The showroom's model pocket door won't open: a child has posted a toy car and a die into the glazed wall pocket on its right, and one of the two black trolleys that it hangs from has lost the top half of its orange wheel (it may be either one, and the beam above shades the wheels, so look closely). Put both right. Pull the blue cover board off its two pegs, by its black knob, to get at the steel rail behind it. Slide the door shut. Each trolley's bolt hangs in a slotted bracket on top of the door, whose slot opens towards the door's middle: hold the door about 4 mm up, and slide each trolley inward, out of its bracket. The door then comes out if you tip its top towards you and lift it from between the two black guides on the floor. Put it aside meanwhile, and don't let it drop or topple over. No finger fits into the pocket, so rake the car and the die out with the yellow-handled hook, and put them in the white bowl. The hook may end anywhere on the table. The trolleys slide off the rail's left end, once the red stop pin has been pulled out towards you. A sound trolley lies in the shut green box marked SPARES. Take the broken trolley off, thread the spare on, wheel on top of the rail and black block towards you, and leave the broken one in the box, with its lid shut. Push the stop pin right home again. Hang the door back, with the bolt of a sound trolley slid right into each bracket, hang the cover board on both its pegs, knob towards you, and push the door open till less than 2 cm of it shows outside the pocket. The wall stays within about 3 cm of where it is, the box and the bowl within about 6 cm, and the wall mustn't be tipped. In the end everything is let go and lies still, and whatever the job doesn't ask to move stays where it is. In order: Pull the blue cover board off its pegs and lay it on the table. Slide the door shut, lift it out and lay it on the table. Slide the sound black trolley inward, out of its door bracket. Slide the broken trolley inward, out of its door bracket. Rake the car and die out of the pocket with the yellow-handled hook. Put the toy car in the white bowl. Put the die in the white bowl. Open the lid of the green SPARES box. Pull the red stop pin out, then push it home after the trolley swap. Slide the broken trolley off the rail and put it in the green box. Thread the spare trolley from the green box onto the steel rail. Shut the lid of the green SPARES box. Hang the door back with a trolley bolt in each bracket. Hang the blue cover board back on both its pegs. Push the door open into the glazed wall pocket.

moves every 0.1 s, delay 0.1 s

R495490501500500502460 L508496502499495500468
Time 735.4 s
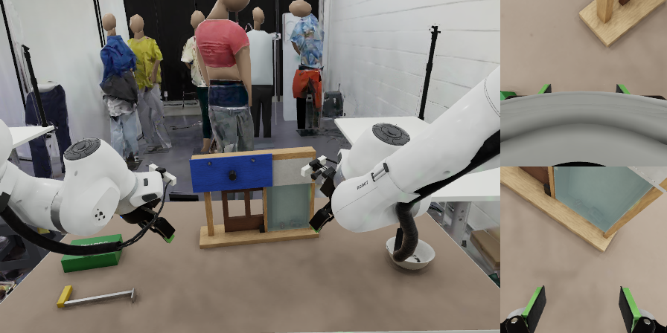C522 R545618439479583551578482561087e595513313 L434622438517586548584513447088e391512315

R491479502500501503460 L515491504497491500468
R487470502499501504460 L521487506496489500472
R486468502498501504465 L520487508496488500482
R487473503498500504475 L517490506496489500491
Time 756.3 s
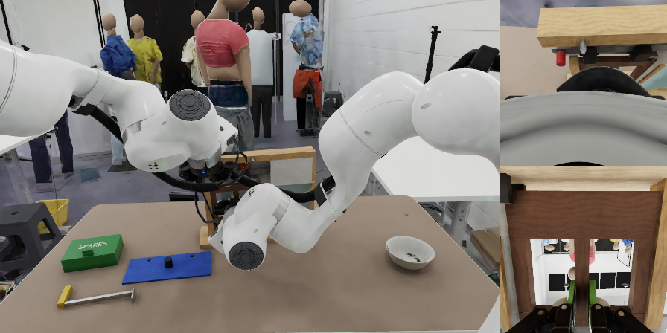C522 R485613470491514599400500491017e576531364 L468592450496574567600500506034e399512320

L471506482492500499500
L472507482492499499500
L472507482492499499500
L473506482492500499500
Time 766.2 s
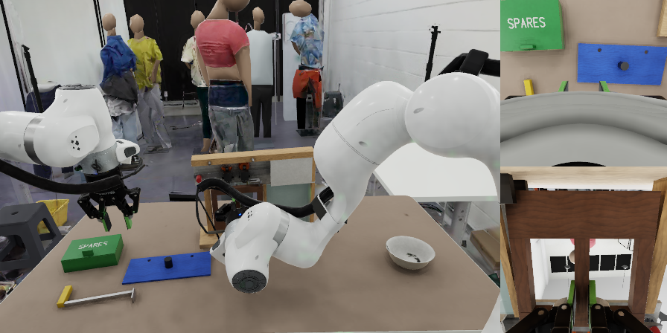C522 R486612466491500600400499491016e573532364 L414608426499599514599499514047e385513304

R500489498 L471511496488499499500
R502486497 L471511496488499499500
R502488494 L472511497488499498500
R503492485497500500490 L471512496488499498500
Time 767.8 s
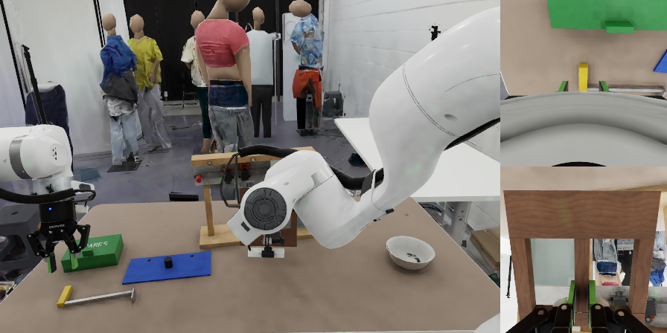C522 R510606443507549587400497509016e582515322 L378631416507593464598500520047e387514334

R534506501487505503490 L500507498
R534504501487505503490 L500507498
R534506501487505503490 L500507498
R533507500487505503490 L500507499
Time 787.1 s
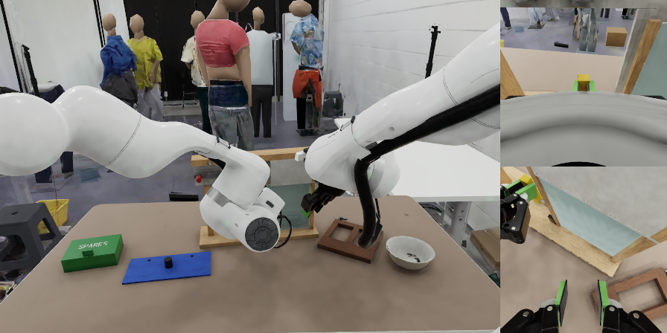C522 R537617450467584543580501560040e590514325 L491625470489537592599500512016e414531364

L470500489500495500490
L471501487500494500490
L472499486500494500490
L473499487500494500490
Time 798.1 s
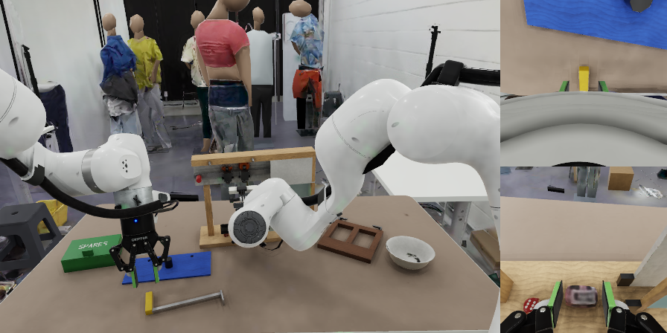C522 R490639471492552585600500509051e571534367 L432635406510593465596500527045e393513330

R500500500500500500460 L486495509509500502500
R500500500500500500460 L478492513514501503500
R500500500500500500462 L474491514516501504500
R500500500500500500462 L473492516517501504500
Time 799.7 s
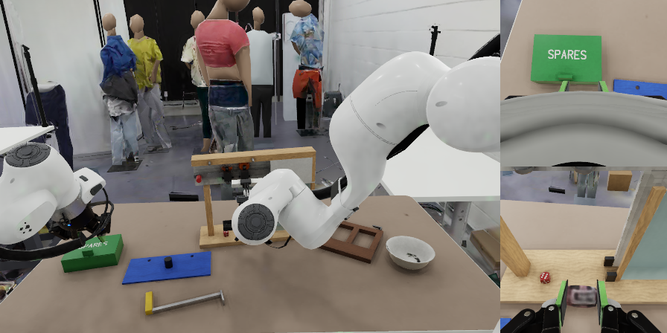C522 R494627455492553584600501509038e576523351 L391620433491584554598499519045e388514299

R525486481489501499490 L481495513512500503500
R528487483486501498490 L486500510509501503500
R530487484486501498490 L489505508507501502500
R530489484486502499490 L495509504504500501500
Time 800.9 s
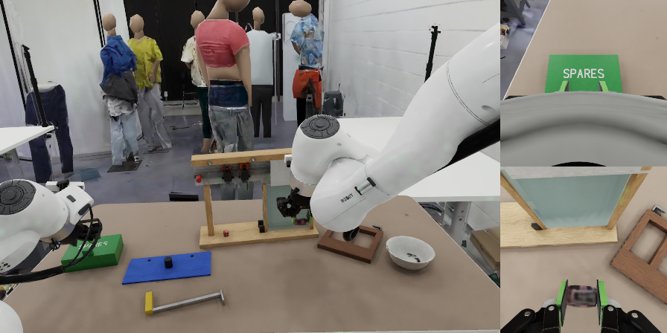C522 R531616439498587550600500504038e590513318 L383625438487572568598500518045e411515316

R533502494494500500490
R533504495495500500490
R533504496495500500490
R533505496495500500490
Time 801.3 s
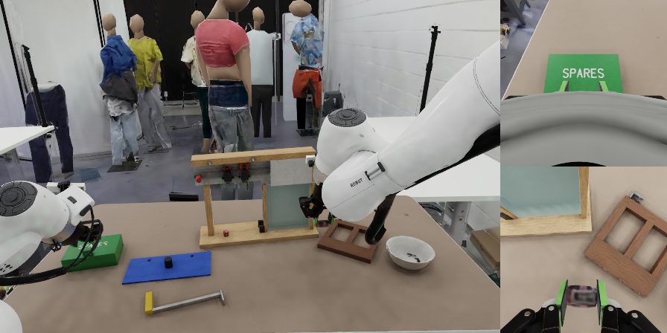C522 R545618438499591542600500503038e594513315 L383625438487572568598500518045e412515317

R532504496495500500490
R532504495496500501490
R533504495496500501490
R533504495495500500490
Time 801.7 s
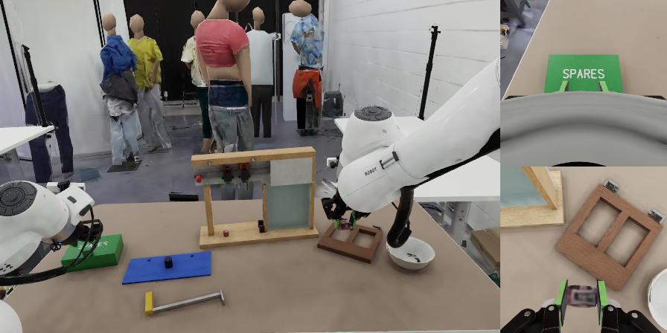C522 R559620437499593536600500502038e597513313 L383625438487572568598500518045e412515318

R532504496495500500490
R532504497495500500490
R534504497496500500490
R533504496496500500490
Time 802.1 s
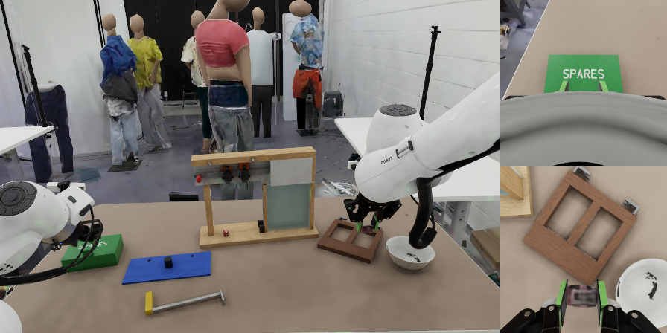C522 R571622436499595530600500501037e599514312 L383625438487572568598500518045e412515318

R532503496495500500490
R533504496495500500490
R533503498495500501490
R532508498496500501490
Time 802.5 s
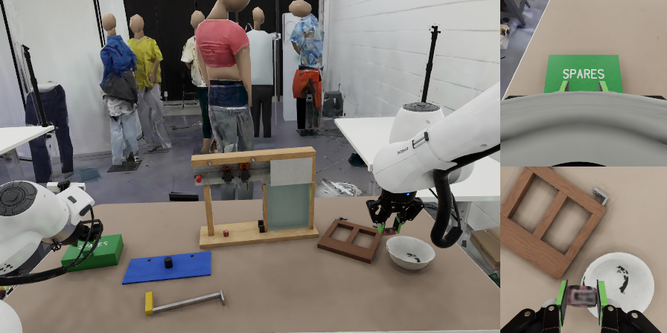C522 R587624434500597522600500501037e601514312 L383625438487572568598500518045e412515318

R530510498496500500490
R521515499
R513518500498500500490
R505518500
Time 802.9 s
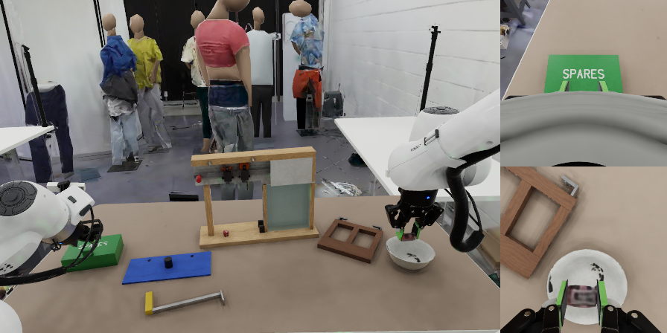C522 R598629433500598517600500500037e601513315 L383625438487572568598500518045e412515318

R502517500
R500508500
R500507500
R500507501
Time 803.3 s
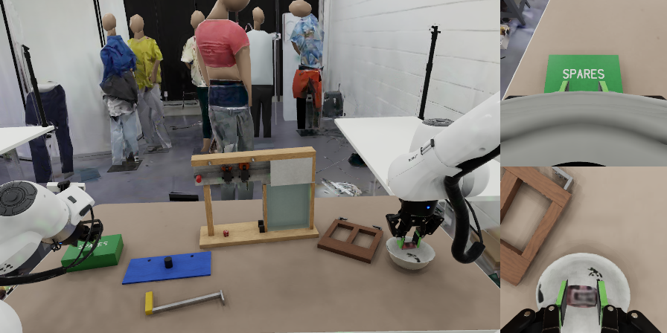C522 R599635433500599517600500500037e601513319 L383625438487572568598500518045e412515318

R500507501
R500506501
R500505500 Le505501503
R500505500 Le505501503
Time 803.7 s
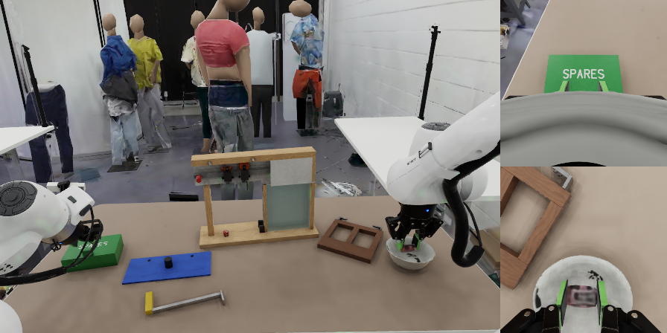C522 R599637433500599517600500500037e600513321 L383625438487572568598500518045e412515318

R500506501
R500505501
R500507500
R499507500
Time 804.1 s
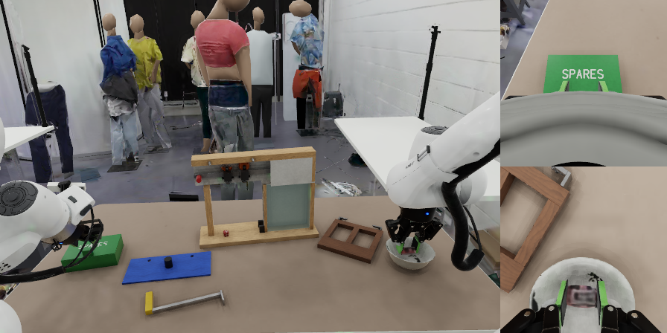C522 R600640433500599517600500500037e600513323 L383625438487572568598500518045e413515318

R499504500
hold
hold
hold
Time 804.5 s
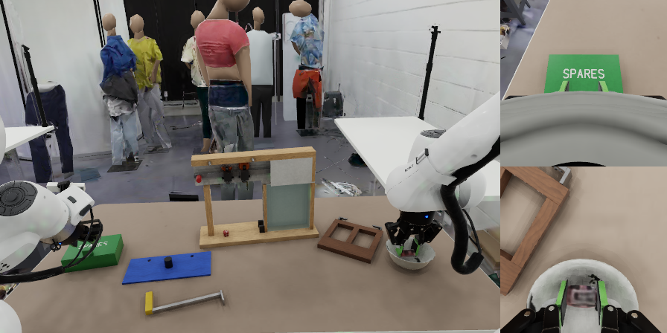C522 R599641433500599517600500500037e600514324 L383625438487572568598500518045e413515319

R500500500500500500514 L500505500
R500500500500500500509 L500509500
R500500500500500500509 L500511500
L500509500
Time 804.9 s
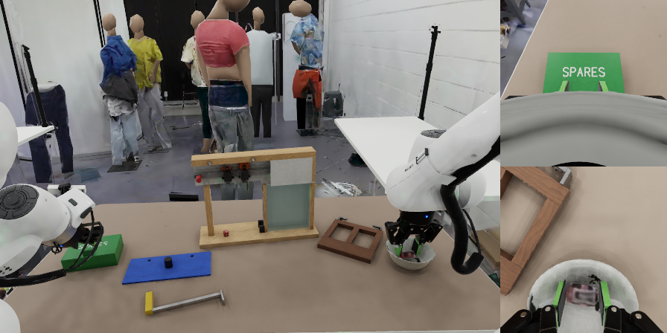C522 R599641433500599517600500500045e600514323 L383628438487572568598500518045e415516321

R500486500 L500508501
R500472500 L500507501
R495463499 L500506500
R490466499501500500500 L500505500
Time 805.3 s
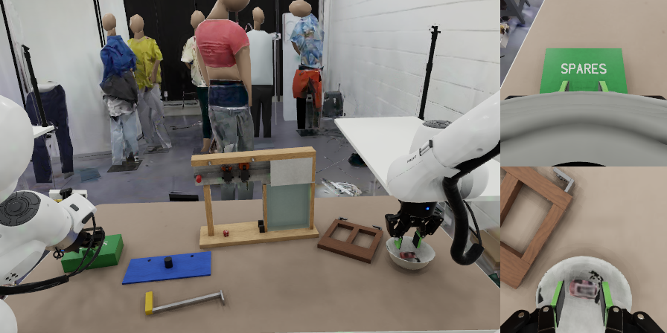C522 R599633434499598517600501500046e601513319 L383631438487572568598500518045e416517325

R489476500 L500505500
R482485500502500499500 L500505500
R473490501503500499500 L500506500
R464494502505500500500 L500504500
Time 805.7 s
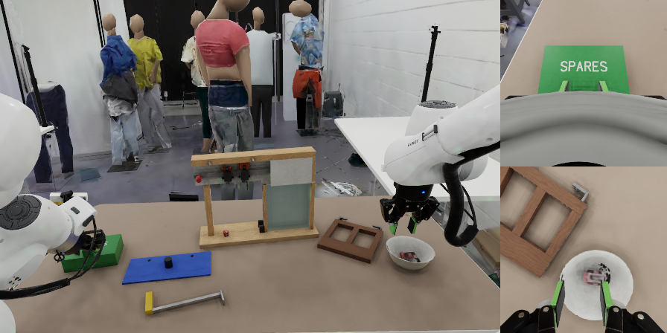C522 R592624434499598520600501501046e601514312 L383632438487572568598500518045e417517327

R467496502505500500500
R469497502505500500500
R467496502505500499500
R466495502505500500500
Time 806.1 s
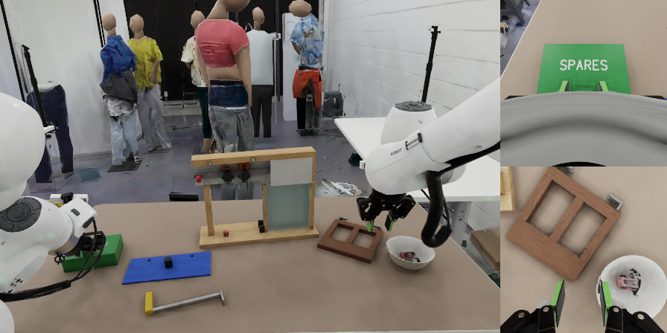C522 R577622435499596527600501502046e600514311 L383633438487572568598500518045e417517328

R467495502504500500500
R467496502504500500500
R467496503505500499500
R467497504505500499500
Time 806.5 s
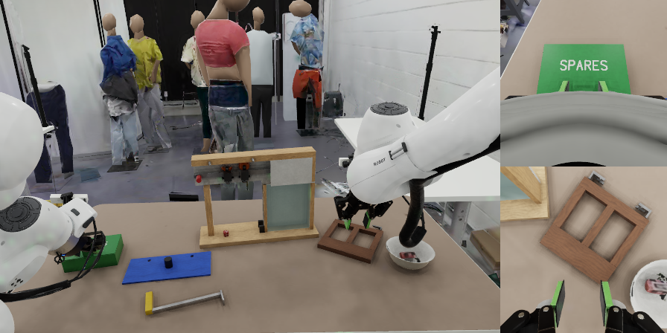C522 R563620436498594534600501502046e597514311 L383633438487572568598500518045e417517328

R467497504505500500500 Le495498499
R467496504505500500500 Le495498499
R467496504505500500500
R467496504504500499500
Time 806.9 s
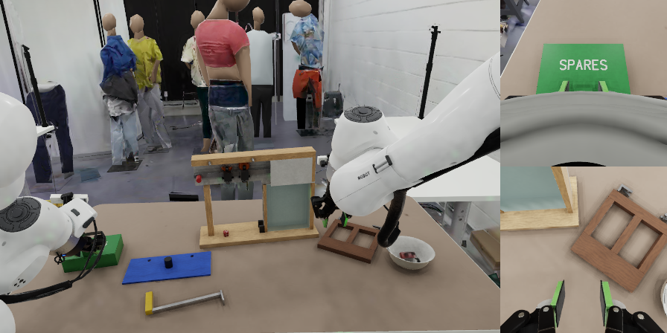C522 R548618437498591541600501503046e594513312 L383633438487572568598500518045e415517328

R467496505505500500500
R467498505505500500500
R467499504506500500500
R467500505506500500500
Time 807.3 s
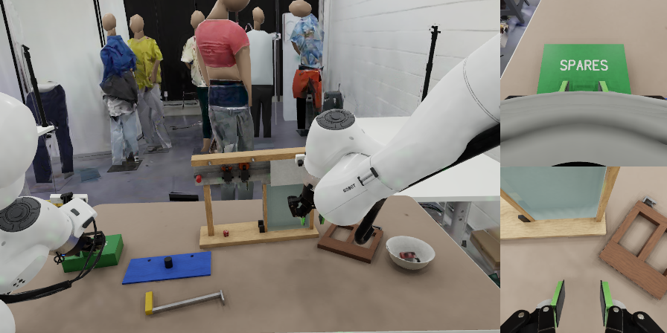C522 R534616438497588547600501504046e591513316 L383633438487572568598500518045e416517328

R466501506507500500500
R467503507507500500500
R466504507508500500500
R467505507508500500500
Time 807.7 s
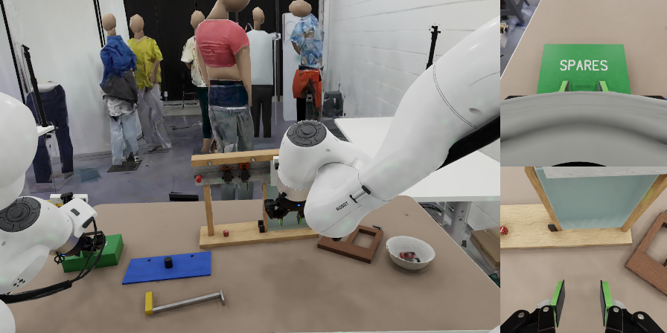C522 R520616439497583555600501505046e586514321 L383633438487572568598500518045e416517328

R467506508509500500500
R467508509510500500500
R467508509510500501500
R468509508510499501500
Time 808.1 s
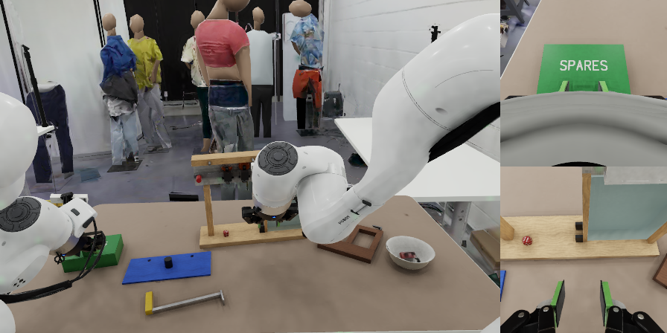C522 R506619441496575566600500506046e583516331 L383633438487572568598500518045e416517328

R468509508510499501500
R466510508511500501500
R466510509511500501500
R467510509511499501500
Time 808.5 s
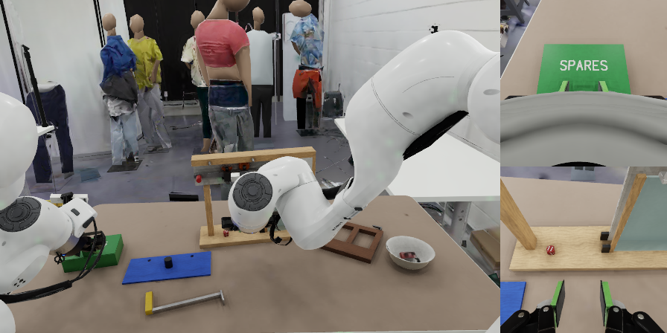C522 R492623444494565576600500508046e579519343 L383633438487572568598500518045e416517328

R468510508510499501500
R473510511508499501500
R477509513507500501500
R489505510504500501500
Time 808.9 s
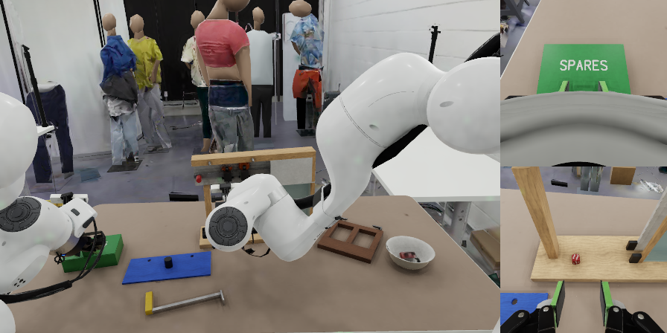C522 R480628447492555583600500509046e572525352 L383633438487572568598500518045e416517328

R494505509
R496505511
R496505510
R496506508
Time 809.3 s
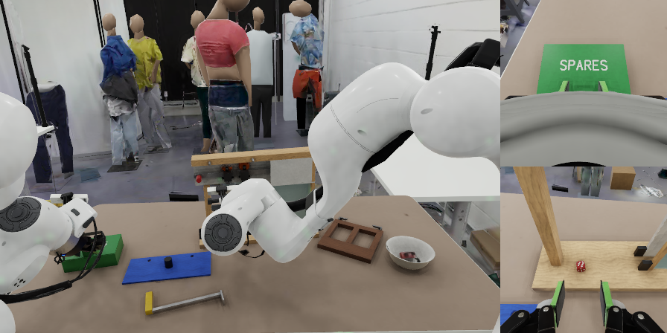C522 R478630451492553584600500509046e570528357 L383633438487572568598500518045e416517328

R498503508
R498502507
R498504506 Le495498499
R498503505 Le495498499
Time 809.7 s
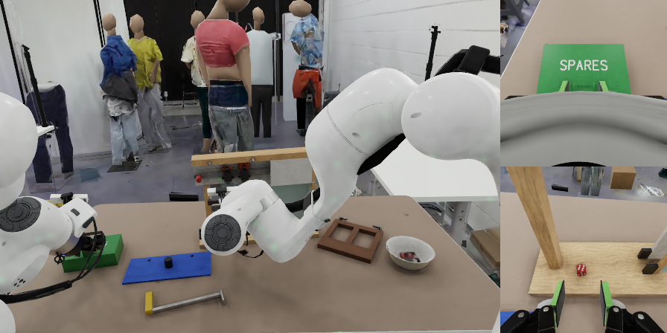C522 R477632454492553584600500509046e569530359 L383633438487572568598500518045e415517328

R499502505
R498503506
R498503506
R498504507
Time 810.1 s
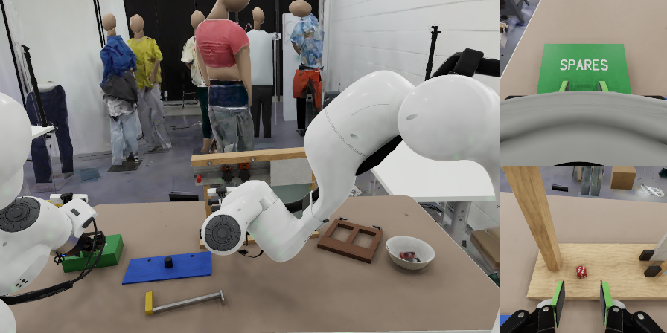C522 R477633455492553584600500509046e569531361 L383633438487572568598500518045e414516327

R498504507
R498501505
R498500502
hold
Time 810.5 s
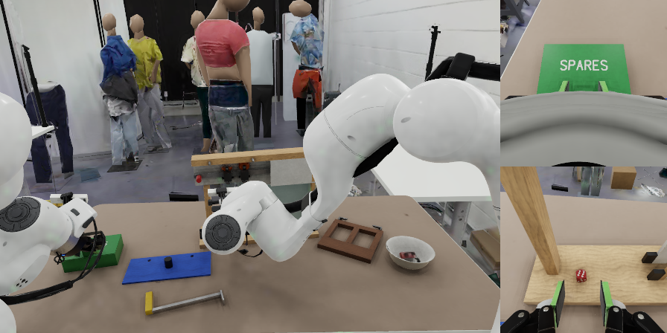C522 R477634457492553584600500509046e569532362 L383633438487572568598500518045e414516327

hold
hold
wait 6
R499503506501500500487
R499506511501500500487
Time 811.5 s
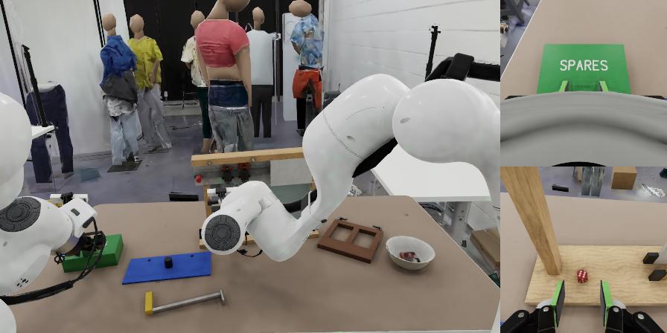C522 R477634458492553585600501509045e568532363 L383633438487572568598500518045e414516327

R498508512501500500490
R498506510
R498503507
R500503507
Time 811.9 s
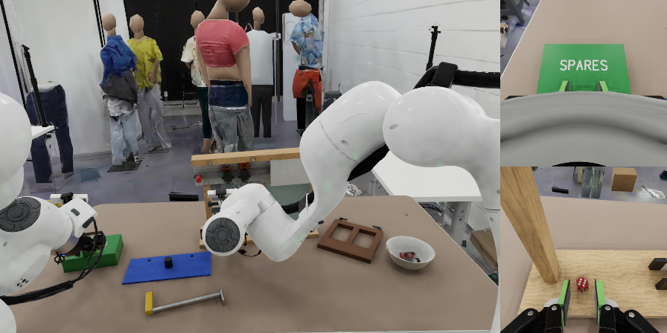C522 R476637462492552585600501509033e567535366 L383633438487572568598500518045e414516327

R500503506
R499503506
R498503505
R499503505
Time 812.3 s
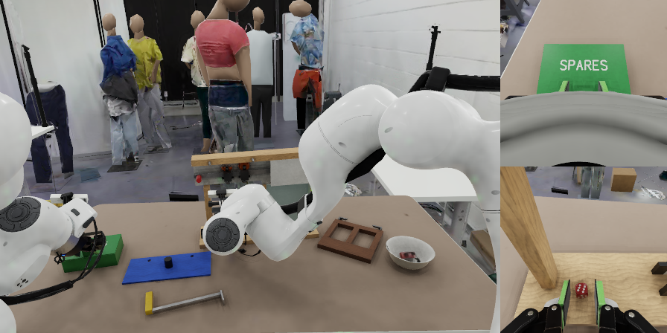C522 R476638464492551585600501509033e567536367 L383633438487572568598500518045e414516327

R499503505
R499503505
R499502503
hold
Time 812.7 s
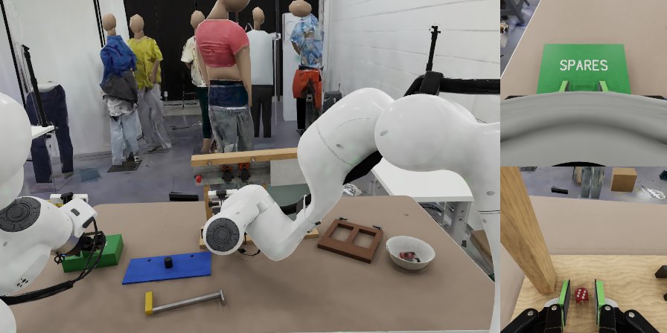C522 R476639467492552585600500509033e566538369 L383633438487572568598500518045e414516327

hold
hold
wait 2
R501499499499500500467 L500500500500500500460
R501499499499500500467 L500500500500500500460
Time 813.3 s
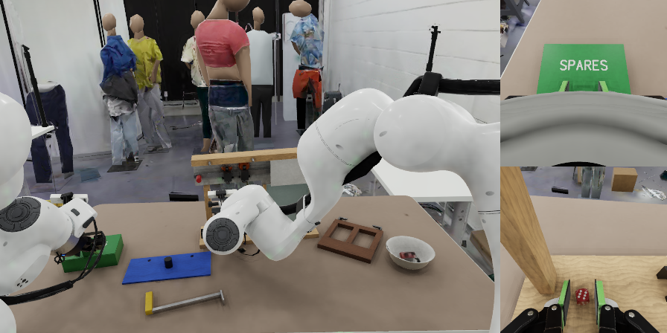C522 R476639467492552585600501509031e566538369 L383633438487572568598500518043e414516327

R501500500500500500470 L500500500500500500460
R500501500500500500479 L500500500500500500469
R500501500500500500484 L500500500500500500474
R500501500500500500484 L500500500500500500474
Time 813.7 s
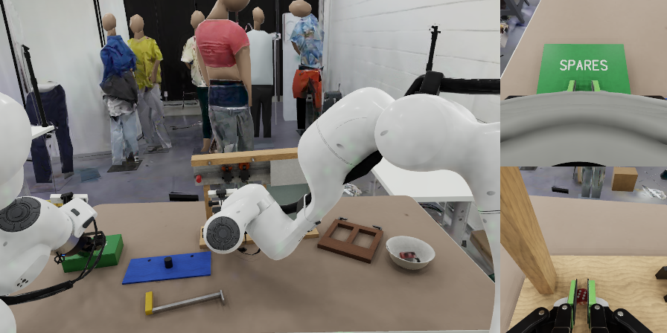C522 R476639467492552585600500509015e567538368 L383633438487572568598500518026e414516327

R500501500500500500484 L500500500500500500474
hold
R501493494 L500497501496500499490
R501485488 L500493502492500498490
R504480482 L500492503490500498490
R506480480 L500493503492500498490
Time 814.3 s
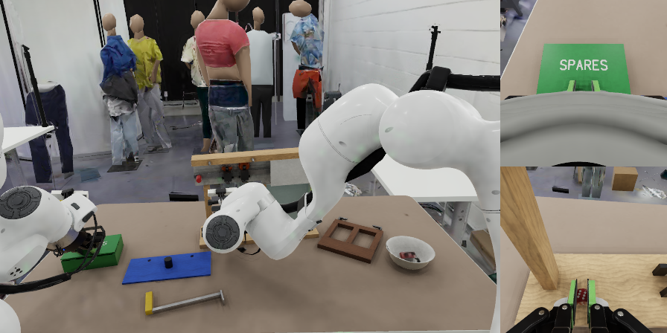C522 R476636464491552585600501510015e567535366 L383632438488577563598500518026e408514323

R509484476 L499493502493500499490
R509482472 L499493502492500499490e454497482
R514480472498500500490 L499491503489500498490e453499480
R519481475496501500490 L499489504485500497490e457501483
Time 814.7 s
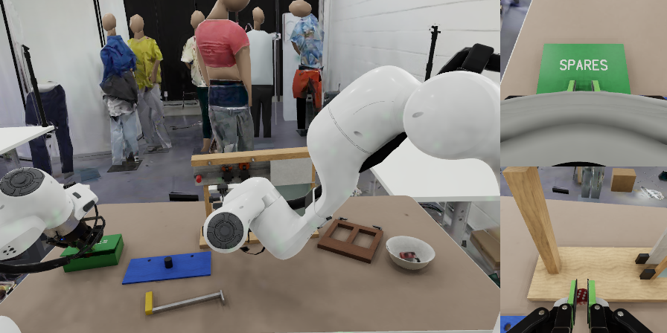C522 R479629453492552585600501509015e571528357 L383630439489582556598500518026e393512317

R527485483492501499490 L500488504483500496490e464502488
R530487486491501499490 L502487504481501495490e473502495
R533488490490501499490 L502488504482501495490
R533488491489501499490 L501488506485501497490
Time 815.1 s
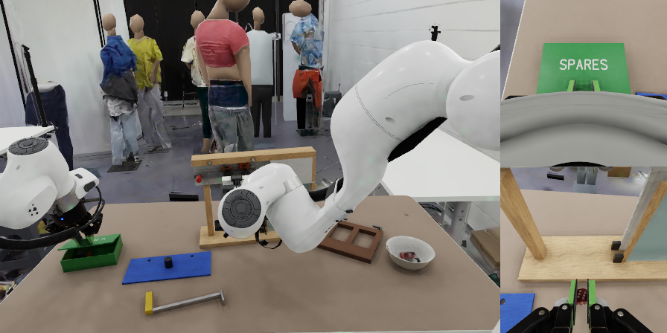C522 R490623446494561579600501508015e577520345 L382626441493592538598500518026e383512315

R533489492489501500490 L499490508488500498490
R533488492489500500490 L499490509488500498490
R533491490489500499490 L499490509488500498490
R532490491490501499490 L499490509487500497490
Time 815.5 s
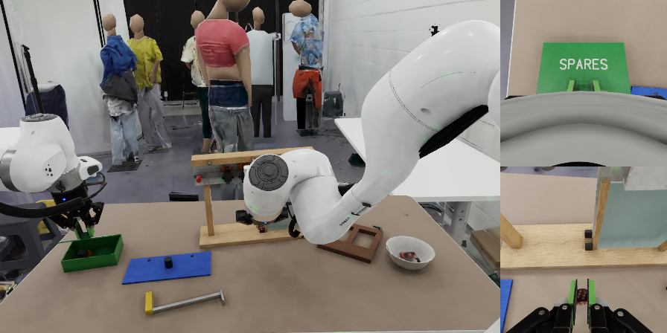C522 R502620444495572570600501506015e582516335 L382623442496598521598500518026e382512320

R532491492491501499490 L498491510487500497490
R533493491491500500490 L499491510487499498490
R534494492491500500490 L499492510487499498490
R533494491492500500490 L498492510487500498490
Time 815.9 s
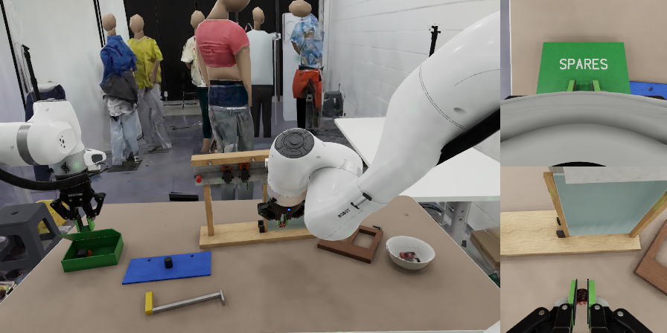C522 R518617440498582557600500504015e586514324 L381619446500600500598500518026e387514333

R532496492492500500490 L498492511487500497490
R533497492493500500490 L498493511488500498490
R533499493494500500490 L498494511487500498490
R532500492495500501490 L498494511487500498490
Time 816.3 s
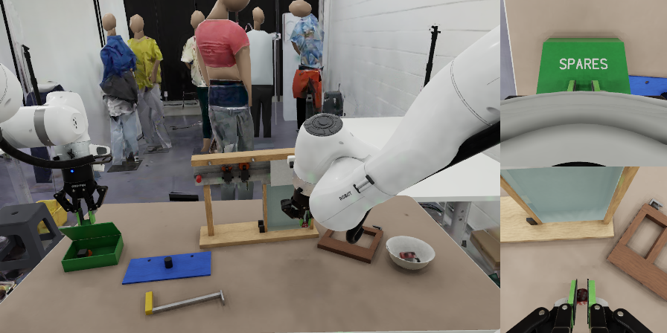C522 R533617438499588548600500503015e590514316 L381617449503598481598500517026e392518348

R532501492495500501490 L498495512487499497490
R533502493495500500490 L498495512487499497490
R533502493496500500490 L498496512488500498490
R532502493496500501490 L498496511489500498490
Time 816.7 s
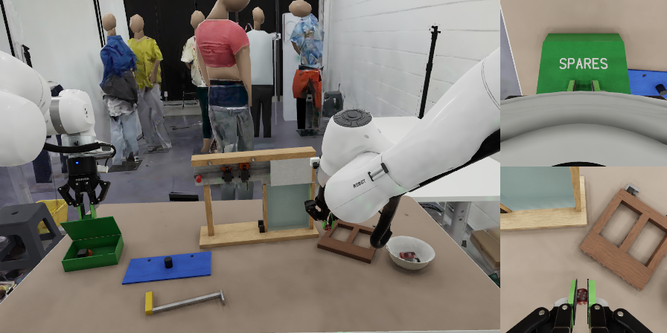C522 R547618435499591541600500502015e594514311 L380615453507592462598500518026e395527364

R532502493496500501490 L498497510491500499490
R532501494495500500490 L498498509492499498490
R532502494495500500490 L498499509492500499490
R533502494496499501490 L498499508492499499490
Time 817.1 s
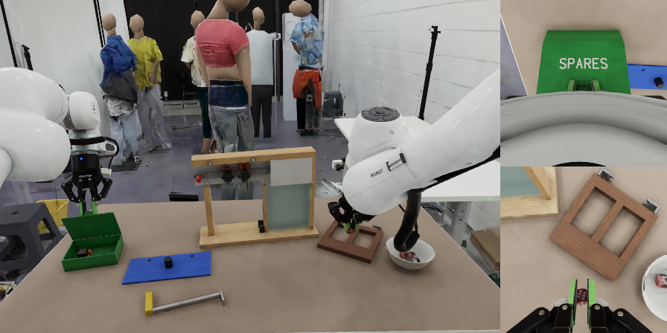C522 R562620432500594534600500501015e597514308 L379615456509586450598500517026e395538376

R533502494496499501490 L498499508492500499490
R533502493496500500490 L498499508493500499490
R532501494496500500490 L499500506496500499490
R533502494496500500490 L499500503
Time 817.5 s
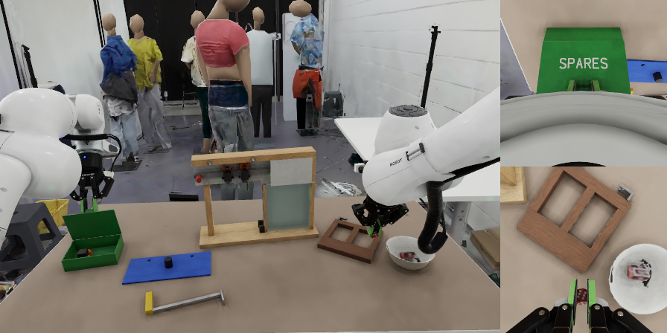C522 R576622430500596528600500501015e600514306 L379614458511580441599500517026e392549386

R534502494496500501490
R533502495496500501490
R532503495496500500490
R531504495495500500490
